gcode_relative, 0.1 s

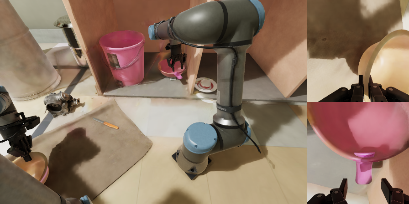R 484 -657 120, -27 1 -96, -28 -96 7, 64. L 416 301 89, -50 14 -86, -83 22 52, 10. Camera -128 -12 692, 57 -39 -72, -59 -81 -3

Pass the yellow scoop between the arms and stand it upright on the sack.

T1 G91 G1 X0.0 Y0.0 Z0.0 A0.0 B0.0 C0.0 S64.1
T2 G91 G1 X-0.5 Y0.2 Z-1.5 A0.0 B0.0 C0.0 S0.0
